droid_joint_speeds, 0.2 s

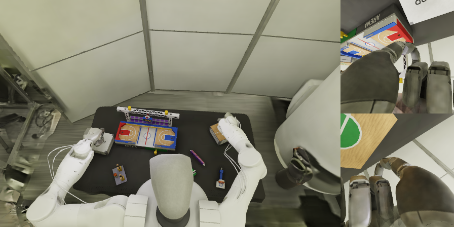R joints 97 -32 -37 52 -27 -11 -33, 665 -311 109, 30 30 -91, -47 87 13, 0, tips -41 -88 188, -40 -90 188, -28 -73 99, -8 -77 94, 10 -84 84. L joints 130 -98 -51 103 -106 -2 -4, 450 448 175, 38 -4 -92, 90 24 37, 0, tips -41 90 185, -42 95 185, -28 77 99, -7 79 94, 11 85 83. Camera -85 15 1320, 54 2 -84, 7 -100 2

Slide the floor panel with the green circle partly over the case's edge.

[-0.47, 0.51, 0.22, -1.18, 0.33, 0.41, 0.10, 1.00, 0.000, 0.000, 0.000, 0.000, 0.000, 0.000, 0.000, 0.000, 0.000, 0.000, 0.000, 0.000, 0.000, 0.000, 0.000, -0.12, -0.96, 0.69, 0.44, -1.01, 0.32, 0.20, 1.00, 0.000, 0.000, 0.000, 0.000, 0.000, 0.000, 0.000, 0.000, 0.000, 0.000, 0.000, 0.000, 0.000, 0.000, 0.000]
